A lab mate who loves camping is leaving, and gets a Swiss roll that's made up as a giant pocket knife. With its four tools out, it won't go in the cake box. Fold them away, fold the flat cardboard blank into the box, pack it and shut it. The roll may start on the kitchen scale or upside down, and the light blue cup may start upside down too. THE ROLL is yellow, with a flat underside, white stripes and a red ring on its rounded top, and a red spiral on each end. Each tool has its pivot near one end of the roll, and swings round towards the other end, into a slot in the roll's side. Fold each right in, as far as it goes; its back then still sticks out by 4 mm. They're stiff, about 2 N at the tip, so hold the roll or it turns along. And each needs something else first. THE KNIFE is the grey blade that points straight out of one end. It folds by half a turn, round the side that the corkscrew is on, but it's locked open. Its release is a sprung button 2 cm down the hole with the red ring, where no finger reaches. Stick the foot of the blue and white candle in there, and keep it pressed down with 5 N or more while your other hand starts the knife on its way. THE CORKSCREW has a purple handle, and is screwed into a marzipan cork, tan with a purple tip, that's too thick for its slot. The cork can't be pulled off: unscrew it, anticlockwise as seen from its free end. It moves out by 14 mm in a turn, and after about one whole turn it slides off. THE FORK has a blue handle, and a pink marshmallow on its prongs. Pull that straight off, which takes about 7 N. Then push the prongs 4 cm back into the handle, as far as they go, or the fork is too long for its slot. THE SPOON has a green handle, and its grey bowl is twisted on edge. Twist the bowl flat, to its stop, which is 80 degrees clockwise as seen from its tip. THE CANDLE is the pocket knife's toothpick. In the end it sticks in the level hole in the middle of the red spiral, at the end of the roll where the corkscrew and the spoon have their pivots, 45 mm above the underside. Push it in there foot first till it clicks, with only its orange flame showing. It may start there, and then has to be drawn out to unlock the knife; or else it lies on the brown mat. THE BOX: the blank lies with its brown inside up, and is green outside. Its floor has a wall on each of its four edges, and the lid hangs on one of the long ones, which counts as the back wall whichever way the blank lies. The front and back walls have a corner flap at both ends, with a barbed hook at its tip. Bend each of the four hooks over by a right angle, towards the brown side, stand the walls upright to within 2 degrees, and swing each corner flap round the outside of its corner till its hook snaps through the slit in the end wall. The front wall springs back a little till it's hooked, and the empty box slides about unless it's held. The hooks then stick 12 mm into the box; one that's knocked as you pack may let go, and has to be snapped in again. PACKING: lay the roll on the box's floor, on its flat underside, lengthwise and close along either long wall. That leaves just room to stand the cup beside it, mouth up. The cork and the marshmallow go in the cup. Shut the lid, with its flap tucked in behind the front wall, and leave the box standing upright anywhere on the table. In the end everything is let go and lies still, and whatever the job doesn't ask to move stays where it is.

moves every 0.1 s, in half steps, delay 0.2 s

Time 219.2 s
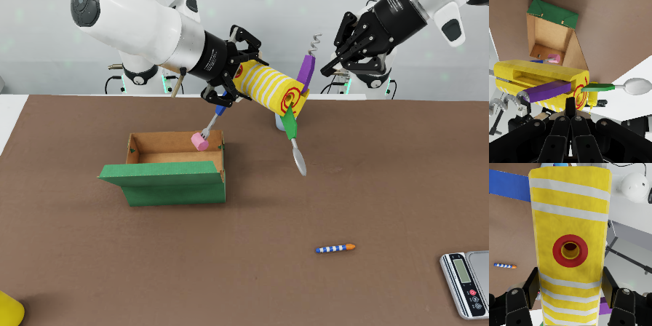C553 R507627394567568531545430556068e419592484 L535611383433574494529519406000e604588501

R504500501 L468516554505500507500
R506498500 L465522560506500505500
R506498500 L466524563
R506496500 L467524561
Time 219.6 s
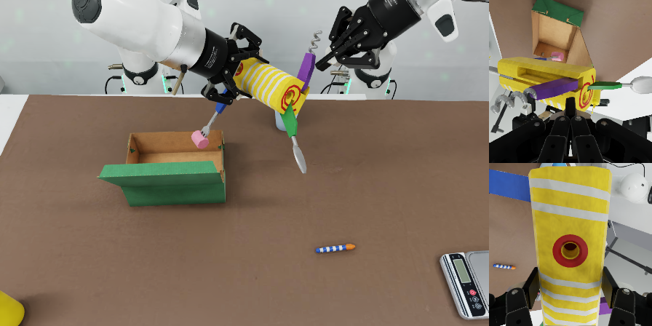C553 R507627395567568531545430556068e419592485 L532611386432573496528521406000e603587504

R506496500 L465526557497496503500
R507492495 L455532556497496503500
R508490494 L446540551495498503500
R508488494 L443548546493498502500
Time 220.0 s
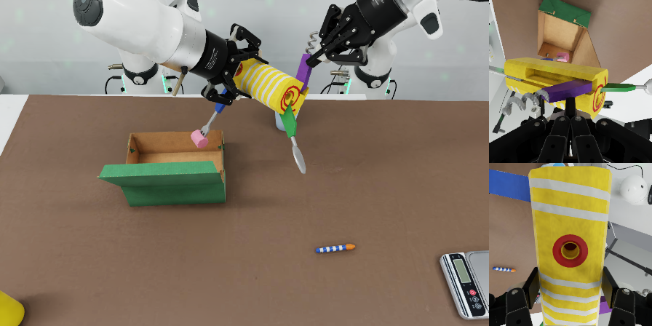C553 R507628396566568532545430556068e419592485 L529613390432573496529522407000e600587508

R511486493 L443554533493498502500
R512486495 L447558523492498501500
R514484496 L454560511492500501500
R515484497 L461560503490500502500
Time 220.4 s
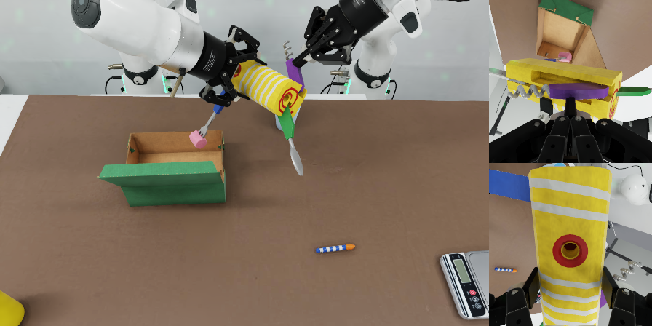C553 R506628395566568532545430555068e418592485 L523617394432573493531520407000e598587513

R518482500 L467558499492502504500
R520480504 L474558494493502505500
R519478505 L480550496496502505500
R520478507 L486542498496502505500
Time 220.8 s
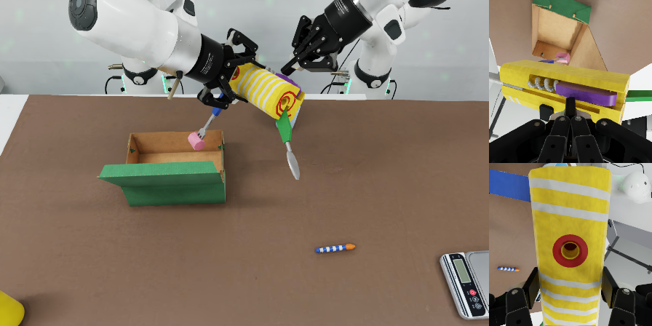C553 R505629394567568531546430554068e418592485 L518621393432573490532517407000e596588514

R522474508 L489538501
R524472509500496494490 L487536503
R524472509500496494490 L499516517500502503500
R522472511500496494490 L508498531502502501500
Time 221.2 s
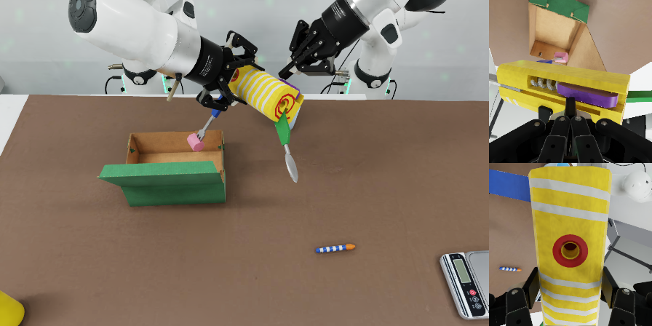C553 R505630394567568530547430554068e418592485 L518622392432573489532516406000e596588514

R522472511500496494490 L522476545503502500500
R521472510500496494490 L535454555504502498500
R517474504 L550436552
R511480499 L559426545
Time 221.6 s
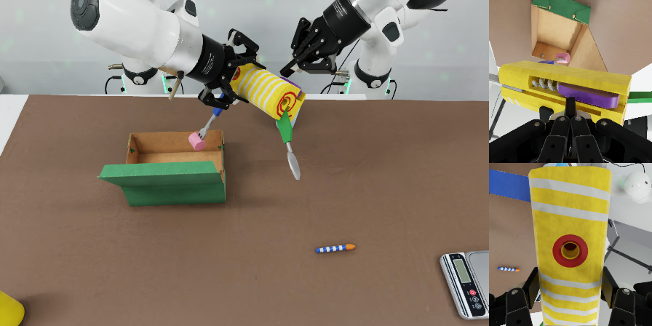C553 R506629395567568530546430555068e418592485 L519621394432573491531516406000e596588515

R511484496 L553436534
R511486496 L554440529
R511486496 L555440525
R511486496 L546452523
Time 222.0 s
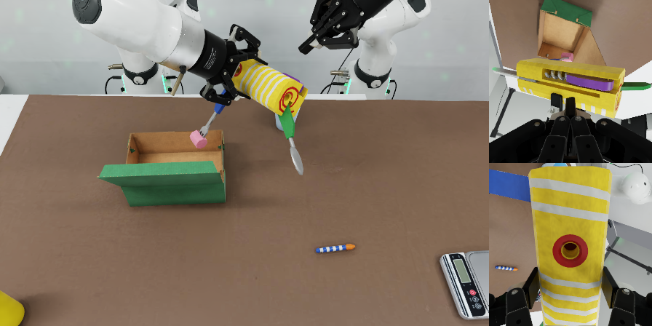C553 R507628395567568530546431556068e418591486 L527611398433574490531516406000e596588519

R511486496 L550446524
R511486496 L555444525
R509488495 L549452523
R524486518494492495490 L560462522497502497516
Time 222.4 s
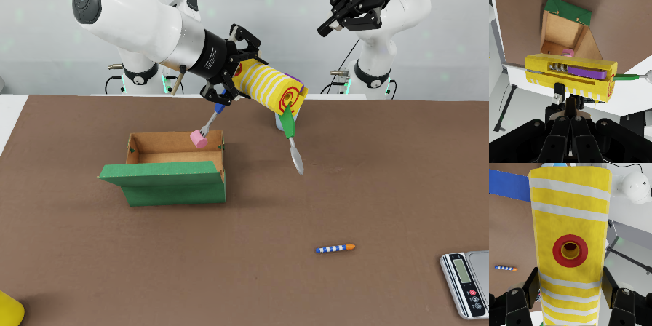C553 R507627395567568530545430556068e418591486 L535602399432573491531517406000e598588519

R539488543488486493490 L567472523494504495516
R552486565482478490490 L579480524490506494516
R545490561482482490490 L566488524488508493500
R543492567479482490490 L569488527487508494517
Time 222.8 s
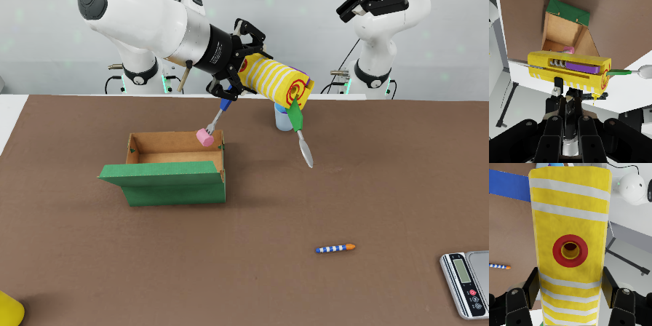C553 R511625398567567531541430559068e419591487 L543595400432572490531516406014e599587519

R540496570478482489490 L571486528485510493516
R543498576475480487490 L578484532484510491516
R535502564478484489490 L565488528485510493500
R537504565476482488490 L569486529485510493516
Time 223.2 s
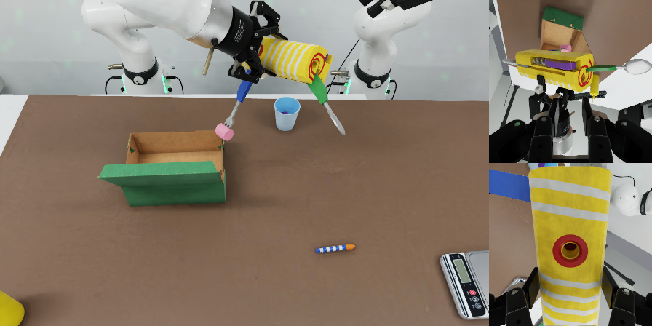C553 R519622407567566533531434569068e420589492 L553592401432572488529511405031e600587520

R538504563475480487490 L575484532484512491516
R541504563473480485490 L581482531484512491516
R531518519473480485490 L558496528485510493510
R518532473472478487490 L530512523487508494506
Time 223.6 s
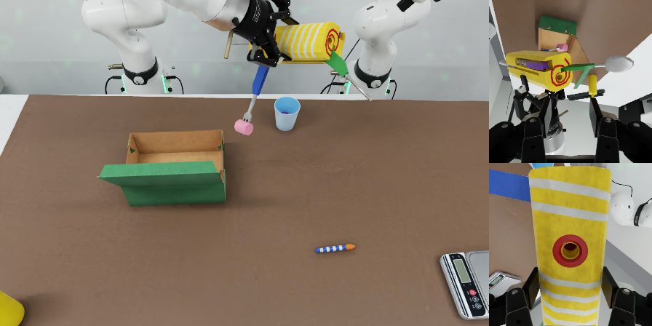C553 R526621417568566533520441578068e420588498 L564589403433573485526505404047e601587521

R505544431472478487490 L506526521490508494506
R502542426478482489490 L496530520492508494500
R504546412479480490490 L487536518494506495500
R507544401478478489490 L480540515494504495500
